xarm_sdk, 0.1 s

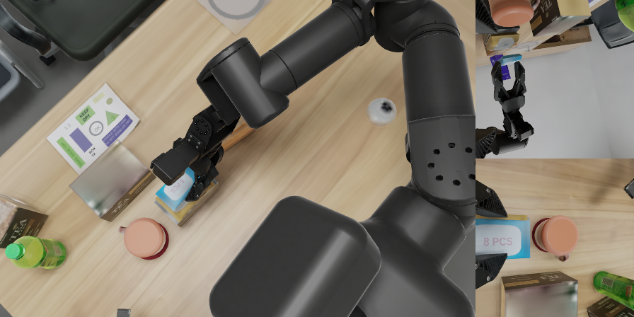R 333 -20 158, 1 50 -87, 100 0 1, 47. L 239 214 204, 61 -78 11, -25 -6 97, 108. Camera 130 21 1109, 16 -17 -97, -74 -68 0
right.set_servo_cartesian([332.5, -20.4, 157.9, 179.6, -30.1, 90.1])
right.set_gripper_position(372)
left.set_servo_cartesian([239.4, 214.1, 203.9, 83.6, -13.5, 39.5])
left.set_gripper_position(850)

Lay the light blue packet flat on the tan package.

right.set_servo_cartesian([326.9, -21.8, 126.9, 180.6, -29.7, 89.6])
right.set_gripper_position(80)
left.set_servo_cartesian([239.5, 214.2, 204.0, 83.7, -13.5, 39.5])
left.set_gripper_position(848)
